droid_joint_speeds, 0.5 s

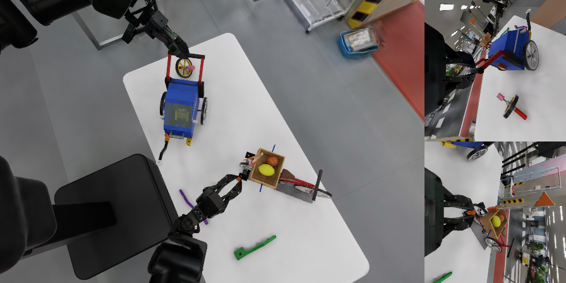R joints -22 -48 44 -111 -62 22 -34, 548 -158 142, 84 21 -50, 24 -97 0, 13. L joints -46 57 -32 -73 -122 -53 45, 571 331 218, 46 -67 -59, 48 74 -47, 16. Camera 449 -166 899, 10 22 -97, 91 -42 0

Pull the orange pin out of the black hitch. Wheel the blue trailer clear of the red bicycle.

[0.00, 0.00, 0.00, 0.00, 0.00, 0.00, 0.00, 1.00, -0.14, -0.06, -0.10, 0.22, -0.15, 0.05, 0.18, 1.00]
